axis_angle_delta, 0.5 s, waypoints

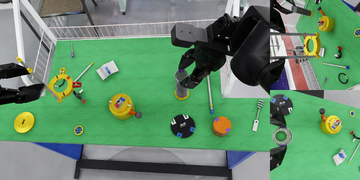R 510 -188 151, -4 49 -87, 100 9 0, 43. L 423 179 308, 56 -44 -70, 62 78 0, 61. Camera 160 -200 874, 38 19 -91, 10 -98 -16

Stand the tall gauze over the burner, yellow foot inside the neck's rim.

right position: 0.1 0.1 4.2; rotation: 0.55 -0.82 -0.13 0.4; gripper: 0.0
left position: 0.0 0.0 0.0; rotation: 0.40 -0.19 0.90 0.1; gripper: 2.1
